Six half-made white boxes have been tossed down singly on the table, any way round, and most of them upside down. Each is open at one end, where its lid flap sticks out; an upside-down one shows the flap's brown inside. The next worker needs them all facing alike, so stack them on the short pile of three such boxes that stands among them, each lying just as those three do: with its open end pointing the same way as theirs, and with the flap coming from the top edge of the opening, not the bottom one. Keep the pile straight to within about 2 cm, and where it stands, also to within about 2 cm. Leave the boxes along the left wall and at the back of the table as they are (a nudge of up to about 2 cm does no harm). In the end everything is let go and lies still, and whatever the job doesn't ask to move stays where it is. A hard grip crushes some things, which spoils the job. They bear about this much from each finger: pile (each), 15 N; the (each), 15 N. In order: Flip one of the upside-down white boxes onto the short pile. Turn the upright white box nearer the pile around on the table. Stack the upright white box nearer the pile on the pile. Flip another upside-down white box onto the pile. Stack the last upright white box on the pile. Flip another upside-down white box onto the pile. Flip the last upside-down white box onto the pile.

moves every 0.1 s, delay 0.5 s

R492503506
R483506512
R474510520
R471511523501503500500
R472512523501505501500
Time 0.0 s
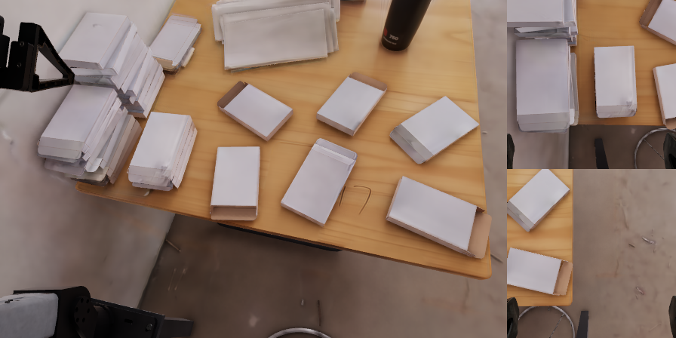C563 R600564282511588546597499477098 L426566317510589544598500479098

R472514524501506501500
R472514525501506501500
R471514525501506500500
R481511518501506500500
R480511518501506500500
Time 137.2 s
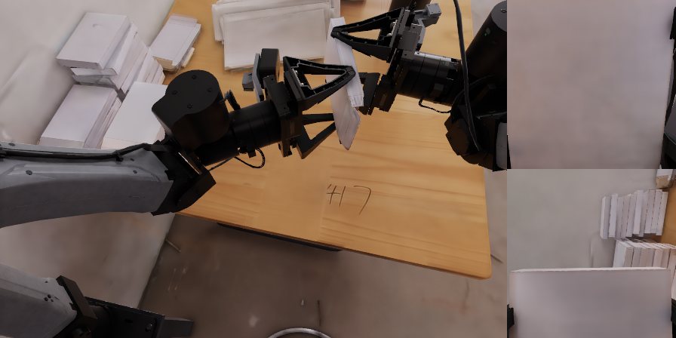C563 R520581333408500539502600505086 L523582315595496530497400496093

hold
hold
hold
hold
hold
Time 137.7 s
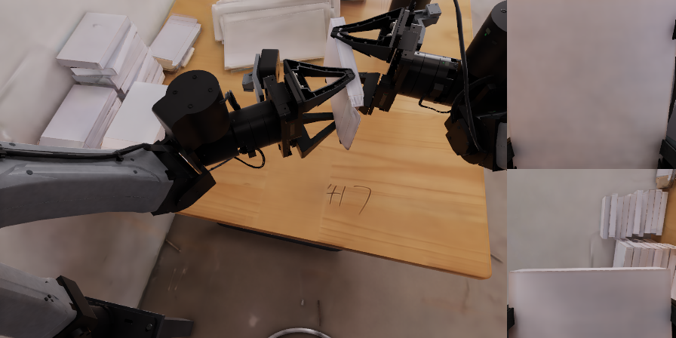C563 R520581333408500539502600505085 L523582315595497530497400497086

hold
hold
R500500500500500500513
R500500500500500500513
R500500500500500500507
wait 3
L498500499
R501500500 L497500499
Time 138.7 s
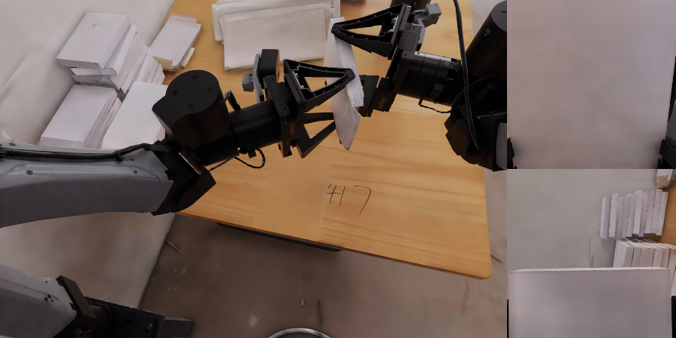C563 R520581333408500539502600505097 L523582315595497530497400497086

R503500501 L492500499
R505500501 L487500498
R506500501 L481500497501499501500
R508500501 L475500495
R509500501 L466498498503496506500
R510500501 L460499499504493512500
R513500502 L456494500507491516500
R515500503 L455489502510489518500
R516499503 L455489505512489520500
R516499503 L456487508513489521500
R516499503 L457480512514490521500
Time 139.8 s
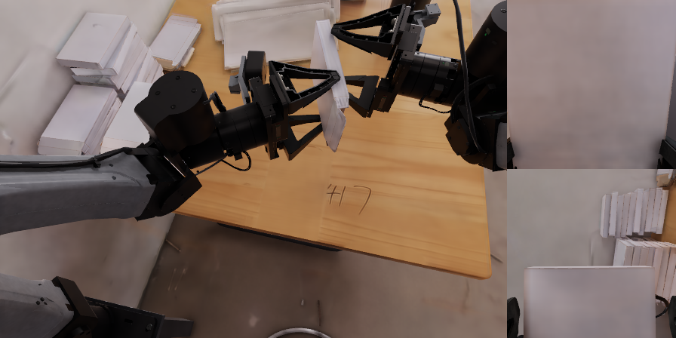C563 R520581333408500538502600505097 L517582314595501532502400499086

R517499503 L457474513515491521500
R517499503 L457476514514493522500
R518499503 L457480513513494523500
R517499503 L457485513512496524500
R517499503 L456489512511497524500
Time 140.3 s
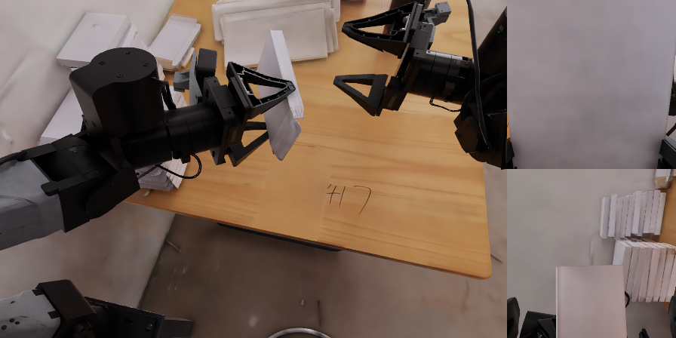C563 R523581333408500538502600505097 L501582312586529542532405500086

R516498503 L456492512509499525500
R516497503 L456495511507500526500
R515497502 L457499512506502526500
R515497502 L457505513504503526500
R515498502 L458511512501505527500
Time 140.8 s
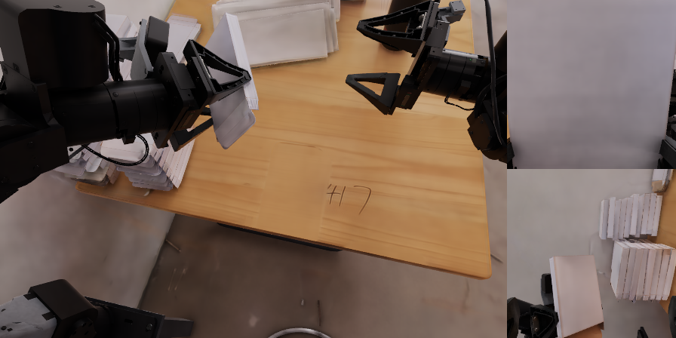C563 R529581334408500538502600505097 L482578315567554550563422499086

R515498501 L460512511500506527500
R515498501 L462512510498508526500
R514498501 L462513509497508525500
R513498501 L465513509495509524500
R513498500 L467514507494510524500
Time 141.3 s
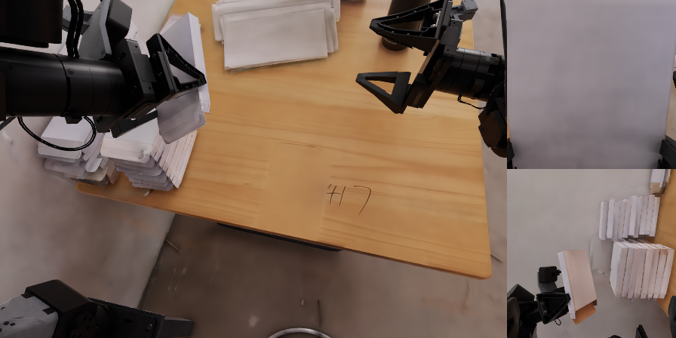C563 R532581334408500538502600505097 L467578317548572549583444500086

R513498500 L470514507492511523500
R513499500 L470515506490512522500
R512499500 L473515506491511519500
R512499500 L476515505492510516500
R510499500 L482510503495507511500
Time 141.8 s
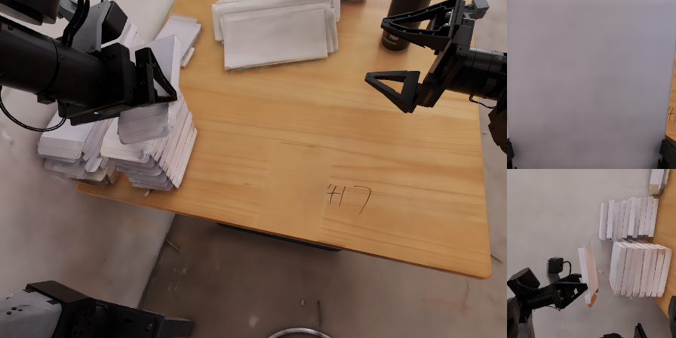C563 R535581334408500538502600506097 L454584318526589538596473496086

R510499500 L485509503497505507500
R509499500 L487509502498503504500
R509499500 L488509501498502503500
R510499500 L490512500498501503500
R510499500 L492515499498500502500
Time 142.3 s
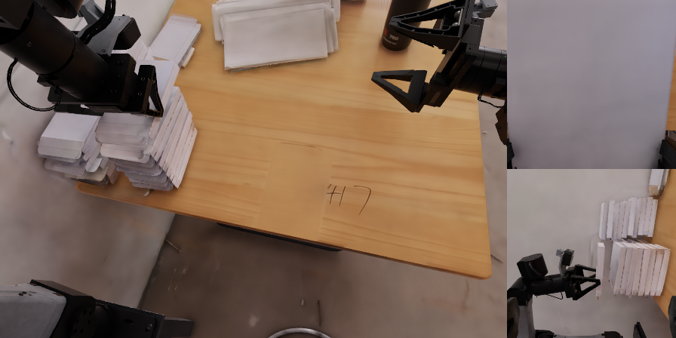C563 R538581333407500538502600506097 L446590320508597522599495485086

R510499500 L492517497497500502500
R510499500 L491518495496499502500
R510499500 L492517496497499502500
R510499500 L492515496497499502500
R509499500 L492512495497499502500
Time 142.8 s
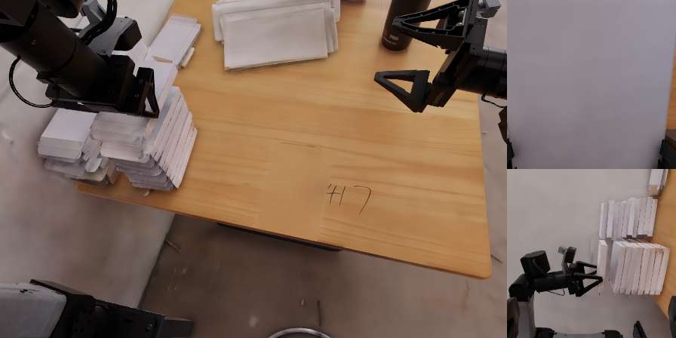C563 R539580333407500538502600506097 L444591321506597522598499481086

R507499500 L492510495497499502500
R507499500 L492510495497499501500
R507499500 L492510495497499501500
R506499500 L492510495497499501500
R503499500 L495506496
